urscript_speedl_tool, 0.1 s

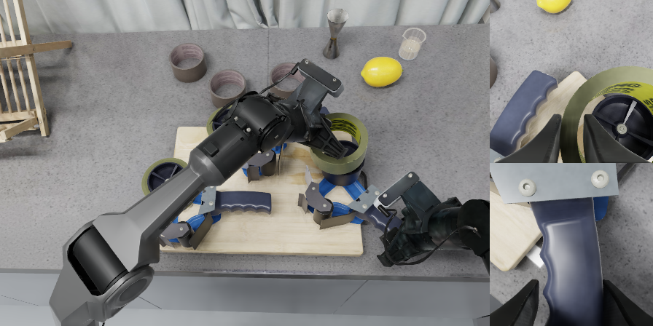R 218 665 211, -22 94 27, 81 2 58, 42. L 94 580 385, 47 75 46, 69 0 -72, 15. Camera 722, -6 88 47, 100 7 0

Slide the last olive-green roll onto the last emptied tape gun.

speedl(in_tool([0.000, 0.000, 0.000, 0.00, 0.00, 0.00]), a=5) # right
rq_move(192) # right
speedl(in_tool([-0.002, 0.017, 0.015, -0.04, 0.01, 0.05]), a=5) # left
rq_move(255) # left
